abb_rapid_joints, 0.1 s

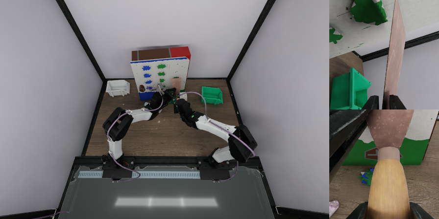R joints 43 81 51 -2 30 19, 355 -90 197, 87 13 -48, 14 -99 -2, 28. L joints -41 110 65 43 -2 -71, 433 -59 232, 78 -63 -5, -18 -29 94, 7. Camera -168 0 958, 52 1 -85, 0 -100 -1
T_ROB_R: MoveAbsJ [43.1,80.9,50.6,-1.6,29.8,19.2], vmax, fine, tool0;
T_ROB_R: g_MoveTo 28.1;
T_ROB_L: MoveAbsJ [-41.2,110.4,64.5,43.4,-1.8,-71.3], vmax, fine, tool0;
T_ROB_L: g_MoveTo 7.3;

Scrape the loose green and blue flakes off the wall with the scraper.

T_ROB_R: MoveAbsJ [43.9,84.8,45.3,9.4,31.6,19.7], vmax, fine, tool0;
T_ROB_R: g_MoveTo 0.0;
T_ROB_L: MoveAbsJ [-41.5,115.4,61.4,54.2,-4.2,-71.8], vmax, fine, tool0;
T_ROB_L: g_MoveTo 4.2;
